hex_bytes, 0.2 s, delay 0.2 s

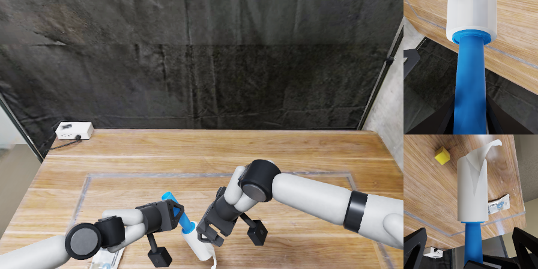R 22 649 345, -40 91 9, -44 -11 -89, 89. L -64 647 382, 53 60 59, -82 55 17, 29. Camera 903, 0 70 71, 100 0 0

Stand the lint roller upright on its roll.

80580F8467D68377CC0308077D17E680481D877D67
